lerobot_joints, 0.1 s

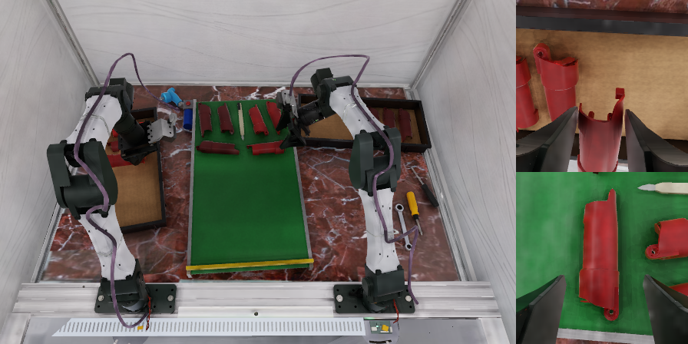R joints 12 139 125 -69 -59 -82, 452 -75 98, -12 85 -51, 99 14 0, 64. L joints 5 114 96 -70 11 83, 384 344 89, 5 -19 -98, -98 -21 -1, 36. Camera -182 6 952, 51 -1 -86, 0 -100 1
{"right_j1.pos": 12.2, "right_j2.pos": 138.5, "right_j3.pos": 124.9, "right_j4.pos": -69.4, "right_j5.pos": -59.2, "right_j6.pos": -81.7, "right_grip.pos": 72, "left_j1.pos": 4.8, "left_j2.pos": 114.5, "left_j3.pos": 96.2, "left_j4.pos": -69.8, "left_j5.pos": 10.6, "left_j6.pos": 82.6, "left_grip.pos": 41}

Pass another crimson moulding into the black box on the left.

{"right_j1.pos": 11.7, "right_j2.pos": 137.6, "right_j3.pos": 123.9, "right_j4.pos": -70.7, "right_j5.pos": -61.4, "right_j6.pos": -82.2, "right_grip.pos": 73, "left_j1.pos": 5.4, "left_j2.pos": 115.3, "left_j3.pos": 95.4, "left_j4.pos": -69.3, "left_j5.pos": 12.9, "left_j6.pos": 83.2, "left_grip.pos": 18}
